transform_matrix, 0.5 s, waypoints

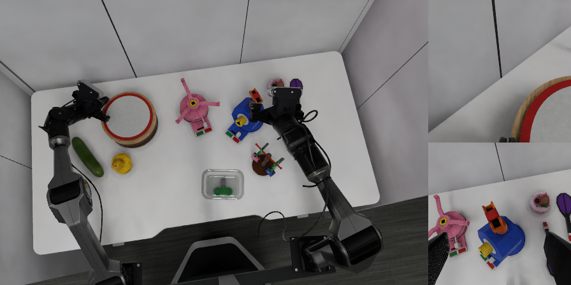R 425 -202 293, 71 9 -70, -6 -98 -19, 89. L 585 312 99, 54 -47 -70, -72 -69 -9, 0. Camera 65 2 1257, 27 -3 -96, -13 -99 0
right matrix: 0.700 -0.059 0.711 0.425 -0.175 -0.980 0.091 -0.202 0.692 -0.188 -0.697 0.293; gripper: 0.089
left matrix: 0.440 -0.717 0.540 0.585 -0.553 -0.690 -0.467 0.312 0.708 -0.093 -0.700 0.099; gripper: 0.000

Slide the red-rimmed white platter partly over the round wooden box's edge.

right matrix: 0.701 -0.059 0.711 0.425 -0.175 -0.980 0.091 -0.202 0.691 -0.188 -0.697 0.293; gripper: 0.090
left matrix: 0.452 -0.716 0.532 0.582 -0.548 -0.694 -0.467 0.312 0.703 -0.080 -0.706 0.086
